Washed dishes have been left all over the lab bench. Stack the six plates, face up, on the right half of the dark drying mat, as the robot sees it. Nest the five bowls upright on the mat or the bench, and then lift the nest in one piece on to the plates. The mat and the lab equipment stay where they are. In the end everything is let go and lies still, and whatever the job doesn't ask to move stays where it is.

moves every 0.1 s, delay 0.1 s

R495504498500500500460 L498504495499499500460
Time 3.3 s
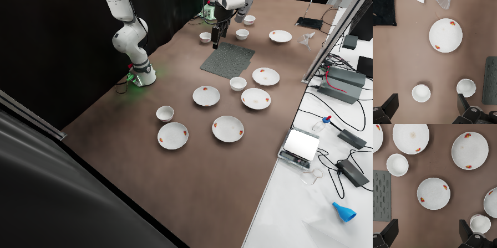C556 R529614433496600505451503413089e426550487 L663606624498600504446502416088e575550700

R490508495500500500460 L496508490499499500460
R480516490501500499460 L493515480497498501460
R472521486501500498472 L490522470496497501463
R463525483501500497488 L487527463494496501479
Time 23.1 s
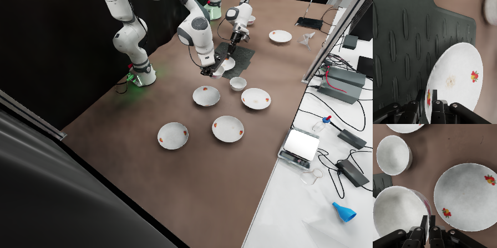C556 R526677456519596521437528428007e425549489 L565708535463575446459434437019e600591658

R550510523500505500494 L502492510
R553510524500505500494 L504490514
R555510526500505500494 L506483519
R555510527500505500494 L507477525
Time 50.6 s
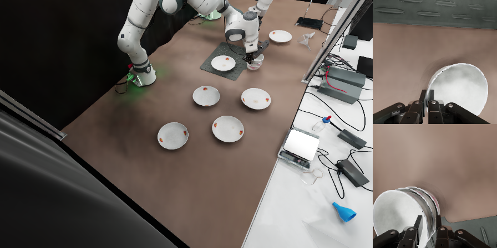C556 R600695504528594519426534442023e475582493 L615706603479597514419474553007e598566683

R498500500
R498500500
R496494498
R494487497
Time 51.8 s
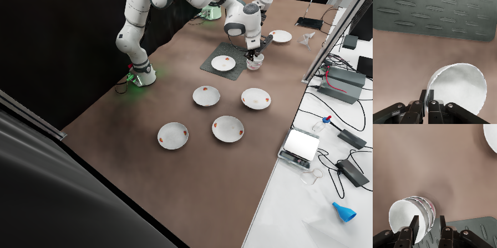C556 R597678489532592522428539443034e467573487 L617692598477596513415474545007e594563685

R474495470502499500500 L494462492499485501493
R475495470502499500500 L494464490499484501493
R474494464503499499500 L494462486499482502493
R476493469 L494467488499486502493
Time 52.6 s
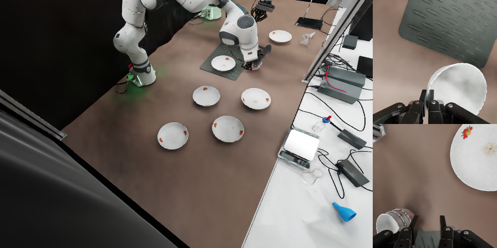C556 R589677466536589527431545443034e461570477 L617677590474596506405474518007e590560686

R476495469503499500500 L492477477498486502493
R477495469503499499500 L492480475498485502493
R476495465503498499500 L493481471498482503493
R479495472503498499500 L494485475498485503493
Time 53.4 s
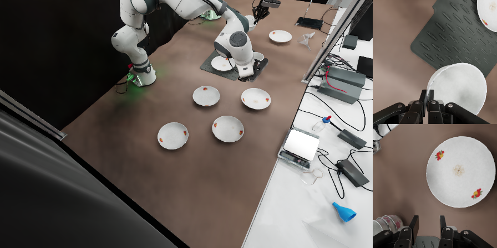C556 R581677443540586531434551444034e457569468 L616670577475597499404475490006e590561683

R486499469504499499500 L496493466497486503493
R487502467504499498500 L497494465497484503493
R488505462504498498500 L497494462497482503493
R491506468504498498500 L497494467496485502493
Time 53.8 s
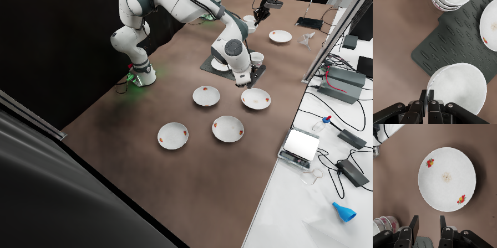C556 R576676432542584534436554445034e455570464 L616669570475597496406474476006e591564680

R491511467504499499500 L497495465496485502493
R492515467504499498500 L498495464496484502493
R492518464504499498500 L499495461496482502493
R493516471503499499500 L499495466496486502493
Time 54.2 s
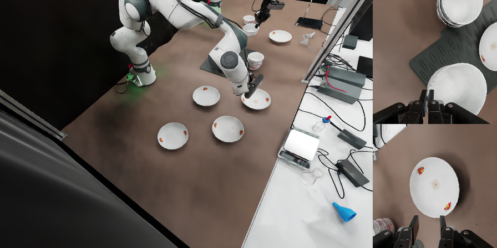C556 R573679421544582536438557446034e454573458 L615669563475596491411474463006e592566676

R495523473504499499500 L499495462496484502493
R497529476504498499500 L499495457496482501493
R498530480503498499500 L500494457496482501493
R502533487503499499500 L499494451496480501493
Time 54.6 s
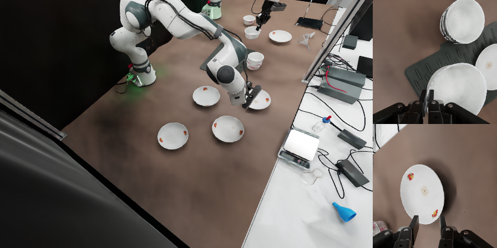C556 R570686412545581538440559447034e455578453 L615669554476596487418473449006e593569672

R506534493503499499500 L500495447497478501493
R508526499 L502495454497482500493
R509520502 L503496451497481500493
R510514504 L504496448497480499493
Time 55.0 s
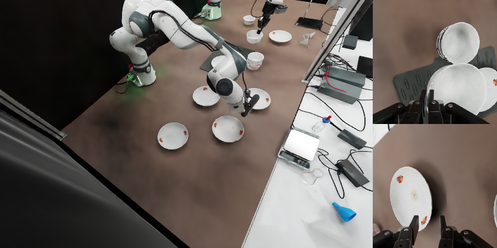C556 R571695410545579541441561447034e457585448 L614669543478596482431472434006e592574666

R508509504 L505495451497482499493
R506506503 L504500453496484499493
R504504501 L504504459496486499493
R503503500 L504506465497487499493
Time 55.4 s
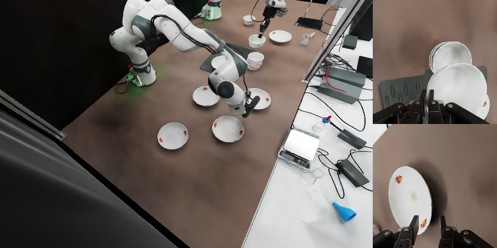C556 R572697411546578542441562448034e459587447 L614670532481596479443472423006e591581659

R503503500 L505505470497489498493
R502503500 L504504476497493498493
R502504500 L504503481496496498493
R502503500 L504502485496497498493
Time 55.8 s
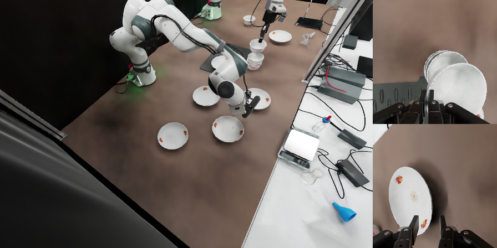C556 R572697411546578542441562448034e459587447 L614675526483596477451472417006e591587654

R502503500 L504501488496498498493
R501502500 L504501490497498498493
L503500490497498498493
L503500490497499498493
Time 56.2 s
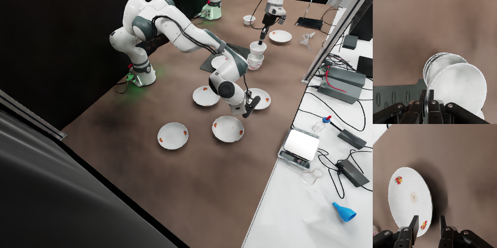C556 R573698411546579541442562447034e459588447 L615678525483596477453471417006e591589653

L502497489497499498493
L502495490496499498493
L503493490496499497493
L503491490496499497493
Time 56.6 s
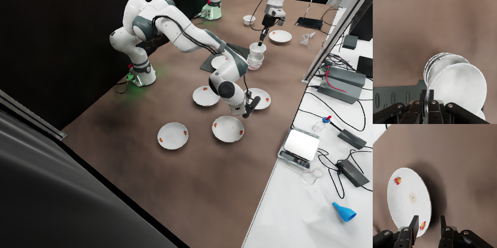C556 R573698411546579541441561447034e459588448 L615680525483596477453471416006e591589653

L502491491497499498493
L502492492497499498493
L501492494
L501494496
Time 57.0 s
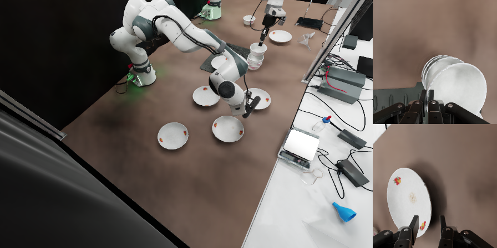C556 R573698411546579541441561447034e459588448 L615679524484596475453470417006e591589653

L500496499
L500497501
L500498502
L500498502
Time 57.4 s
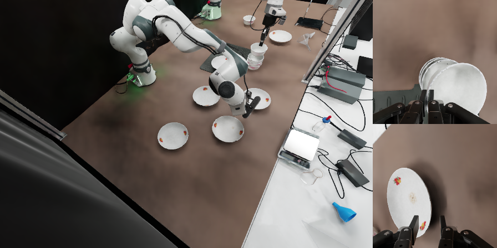C556 R573698411546579541441561448034e459588448 L615678522485595474453470417006e590590652

L499498502
L499498502
L499498502
L499499502
L499500503
L498500503
L498501503
L498501503
L498501503
L498500503
L499500502
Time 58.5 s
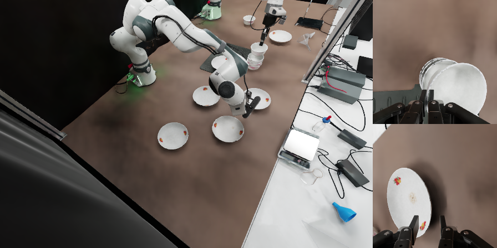C556 R573698411546579541441561448034e459588448 L615678522486595474453470417006e590589652

hold
hold
hold
hold
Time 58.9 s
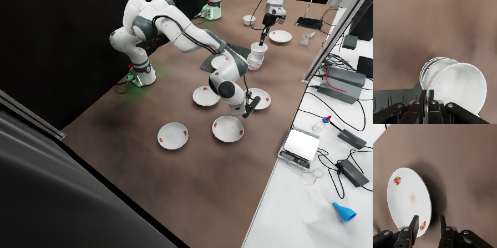C556 R573698411545579541441561448034e460588448 L615677523485595474453470417006e590589653

R504507504 L501510500501501498493
R509515508 L502520499502501496493
R514523512 L502528499501501496493
R518531514 L502532496500501496493
R519534511 L502531493499500496493
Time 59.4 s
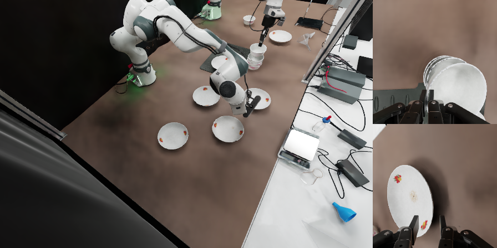C556 R574700414544579542441561447034e461589448 L615681525486596476453472416006e590589652

R521533508 L503528491499500497493
R519527503 L504523489499501497493
R517520500 L504519489499501497493
R514514497 L504515489498501497493
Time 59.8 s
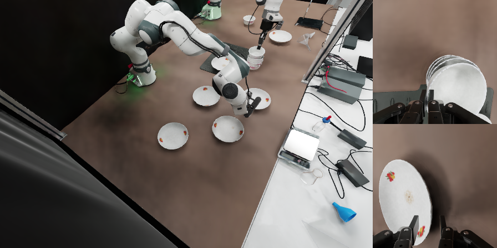C556 R577707418543579543441561447034e464593448 L615686525486596476453473416006e590590652

R512510496499502498500 L504513489498501497493
R510508496 L504512489498501497493
R509507496 L504511489499501497493
R509507496 L504511489499501497493
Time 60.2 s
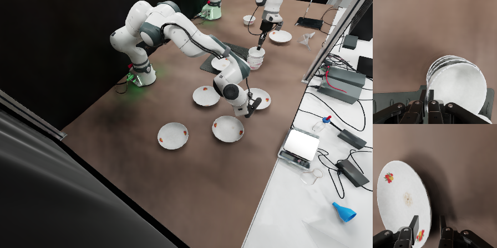C556 R578708418544579542441561447034e465594448 L615687525486596476453472416006e590591651

R509507496 L504511489499501497493
R508508497499502498466 L504510490499501497515
R507507498499502498466 L504507491499500498515
R506506499500501499467 L504504494499500498515
R503503499500500499483 L505504496500500499505
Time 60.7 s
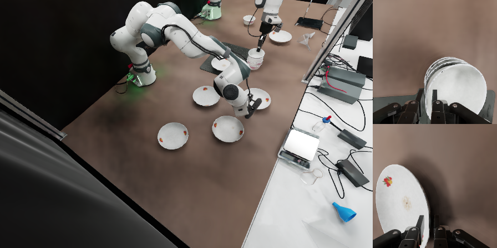C556 R580710418545579541441561448012e465595448 L615689523488596475452473417019e590593650

R501501499500499500495 L503502498
R499501499500499500495 L501500498
R498501499500499500495
R498501499 L498498501
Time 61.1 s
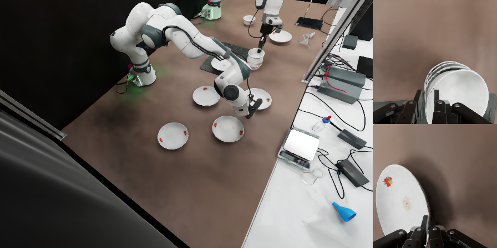C556 R581710417546579541441561448006e466596448 L616691522489596475452472417021e590594650

R498501500 L498498502
R498501500 L499499503
R498501500 L499499504
R498501500 L500493505
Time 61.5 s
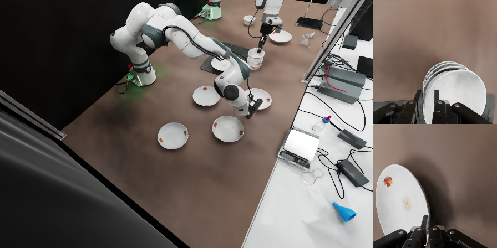C556 R581710417546579541441561448006e466596448 L616690522489596475452472417021e590594649

R498501500 L501486506
R498494500 L504473511
R498487500 L506462516
R497475502 L515453529505502497500
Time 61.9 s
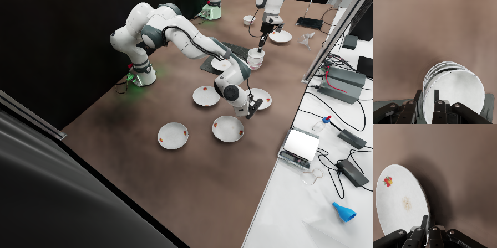C556 R581710417546579541441562448006e465596448 L616688522489596475452473417021e590593650

R496462504 L522448541510503493500
R493452512500498500495 L527458549513505491513
R489446519500496501495 L529468550514506490513
R484444527501495501495 L528480549514506490512
